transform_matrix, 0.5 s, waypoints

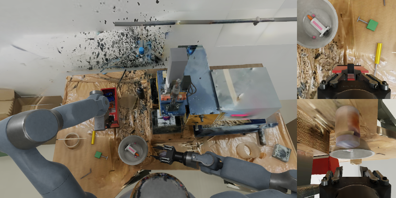R 299 -20 115, 32 87 -38, -94 34 1, 42. L 450 220 146, 8 1 -100, -5 100 0, 16. Camera 48 24 1187, 47 -3 -88, -5 -100 1
right matrix: -0.136 -0.939 0.317 0.299 -0.352 0.345 0.870 -0.020 -0.926 0.007 -0.377 0.115; gripper: 0.042
left matrix: -0.995 -0.051 0.081 0.450 -0.051 0.999 0.008 0.220 -0.081 0.004 -0.997 0.146; gripper: 0.016

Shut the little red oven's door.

right matrix: -0.135 -0.939 0.317 0.299 -0.353 0.345 0.870 -0.020 -0.926 0.006 -0.378 0.115
left matrix: -0.996 -0.052 0.071 0.472 -0.052 0.999 0.008 0.222 -0.072 0.005 -0.997 0.149; gripper: 0.009
